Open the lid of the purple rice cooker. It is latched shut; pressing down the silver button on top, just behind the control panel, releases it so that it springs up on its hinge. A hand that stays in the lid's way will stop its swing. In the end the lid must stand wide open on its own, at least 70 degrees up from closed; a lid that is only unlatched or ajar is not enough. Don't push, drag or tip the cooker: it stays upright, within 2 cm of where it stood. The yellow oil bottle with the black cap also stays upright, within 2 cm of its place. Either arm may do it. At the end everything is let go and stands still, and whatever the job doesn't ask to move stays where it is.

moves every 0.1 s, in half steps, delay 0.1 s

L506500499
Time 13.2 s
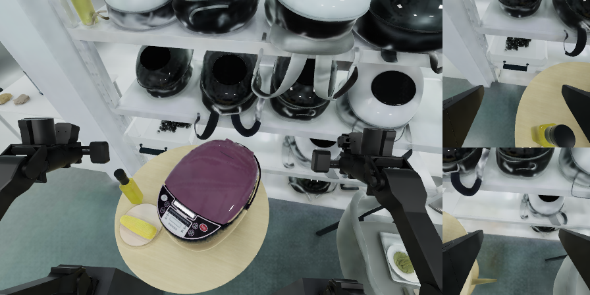C550 R587632350502566575600502495087 L398629358505564577600497496087

L523502499497504499500
L547504493492508497500
L571504487490514496500
L592504481488516497500
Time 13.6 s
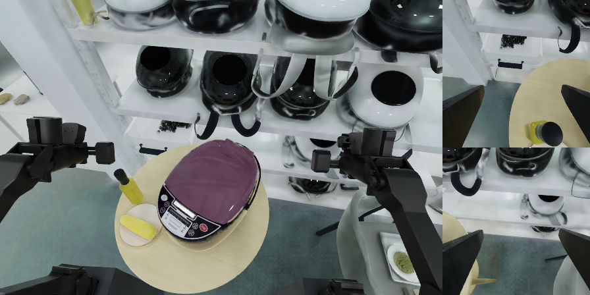C550 R587632350502566575600502495087 L405630357509566574600495492086

L607506470486520497500
L617506459485522500500
L620508445485524500500
L622506433486524502500
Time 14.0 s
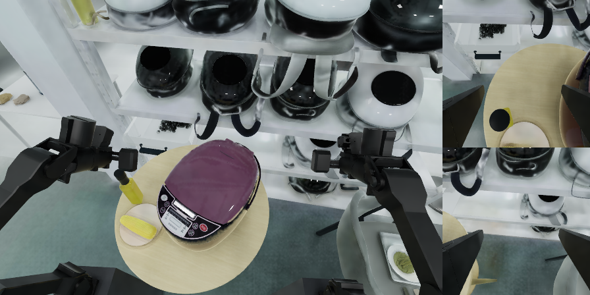C550 R587632350502566575600502495087 L427631350520573565597493478086

L618506420484524504500
L611504409486524508500
L600502403489526509500
L589500402492524508500
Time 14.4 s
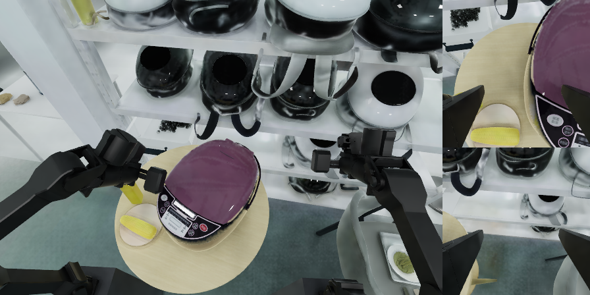C550 R587632350502566575600502495087 L450632334527580554592494462086

L573500402493522509500
L560500407497520508500
L545500418499518507500
L534498431499514507500
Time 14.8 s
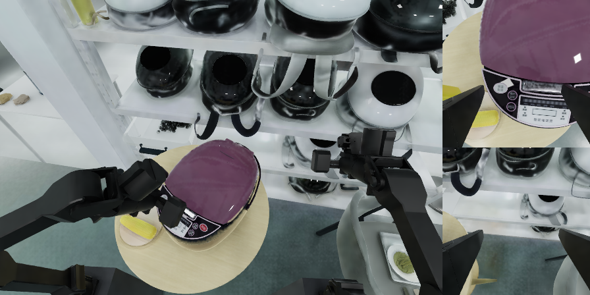C550 R587632350502566575600502495087 L465632314530583546586498448086

L523496447500510504500
L513498469501506502500
L506500489
hold
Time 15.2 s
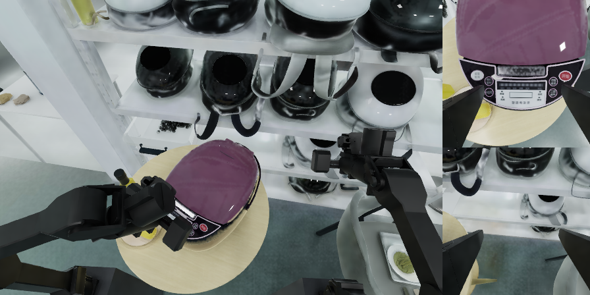C550 R587632350502566575600502495087 L469632305530584544582500443086

hold
hold
hold
L502504506500500500460
L507510512500500500460
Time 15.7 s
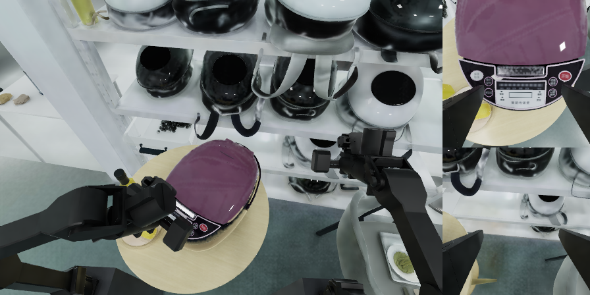C550 R587632350502566575600502495087 L469632305530584544582500443079

L511514515500500500460
L513514514498502501460
L510514513498500501471
L510516513500500500483
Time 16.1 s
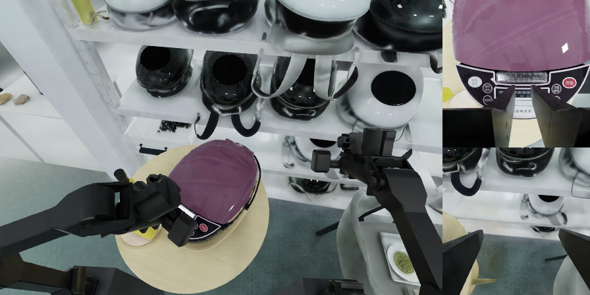C550 R587632350502566575600502495087 L471634308530585544582500443009

L510516513
L510516513
L507518510
L506518508
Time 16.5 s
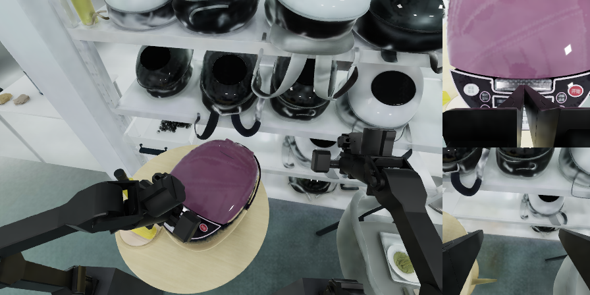C550 R587632350502566575600502495087 L472637311530584544582500443000

L505520507
L504516505
L503516501
L500514500
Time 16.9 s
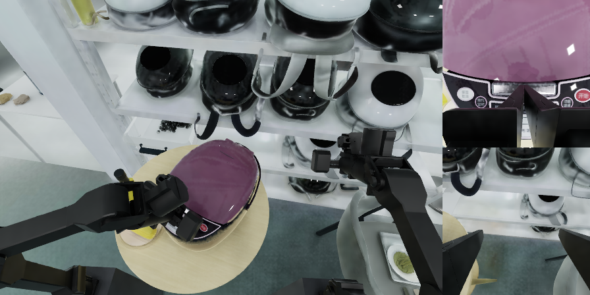C550 R587632350502566575600502495087 L473641312530585544582500443000

L500512500
L500512500
L500510500
L501510502
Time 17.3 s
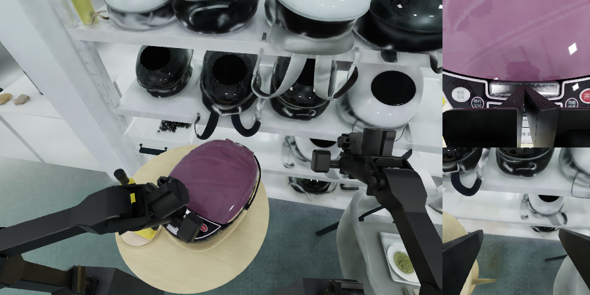C550 R587632350502566575600502495087 L473644312530584544582500443000

L503506501
L501504502
L501492502
L501484502
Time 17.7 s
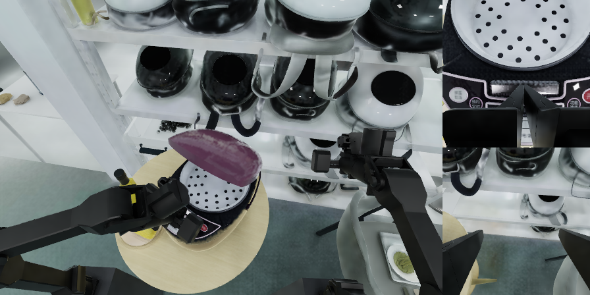C550 R587632350502566575600502495087 L473644312530585544582500443000

L500478500
L499478498
L498476494500500500540
L495476493500500500540
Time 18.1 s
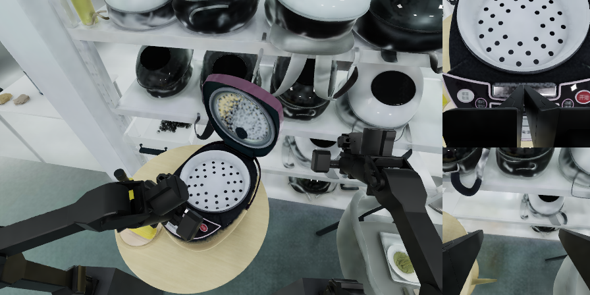C550 R587632350502566575600502495087 L473640312530585544582500443004

L493478490500500500540
L493480488500500500540
L490480487500500500537
L489482485500500500526
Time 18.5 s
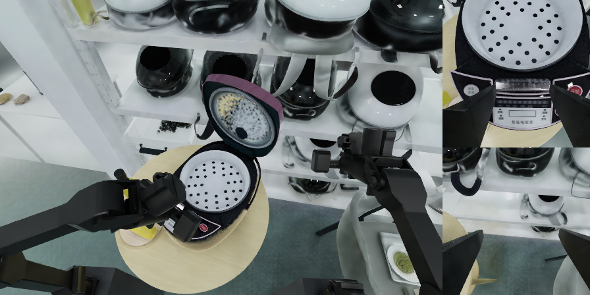C550 R587632350502566575600502495087 L472636310530585544582501443070

L489482485500500500505
L490480487
L490480487
L489480485
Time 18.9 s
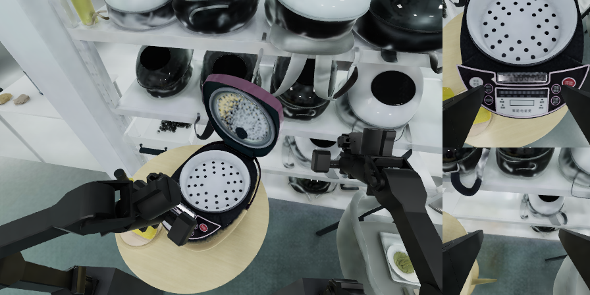C550 R587632350502566575600502495087 L470633308530585544582501443086

L494488492
L497496497
hold
hold
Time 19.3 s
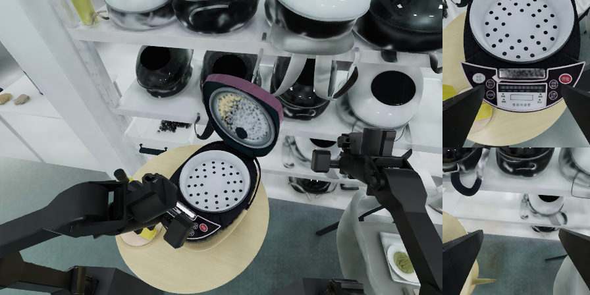C550 R587632350502566575600502495087 L469631306530585544582501443086

hold
hold
hold
hold
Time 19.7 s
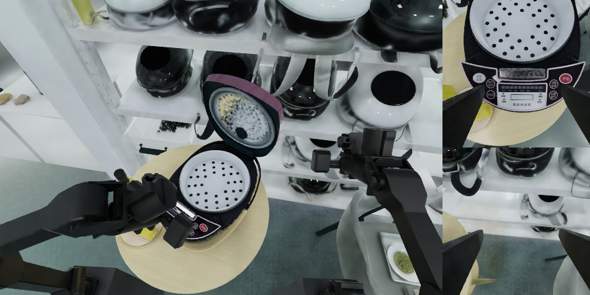C550 R587632350502566575600502495087 L469631306530585544582501443086

hold
hold
hold
hold
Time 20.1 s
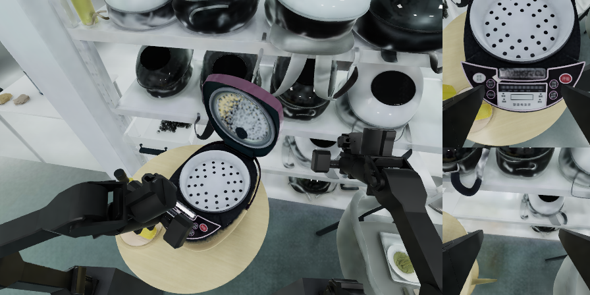C550 R587632350502566575600502495087 L469631306530585544582501443086

hold
hold
hold
hold
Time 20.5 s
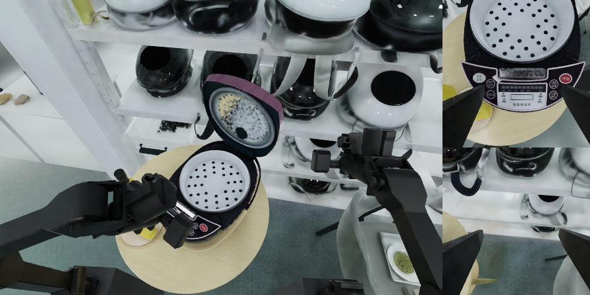C550 R587632350502566575600502495087 L469631306530585544582501443086

done
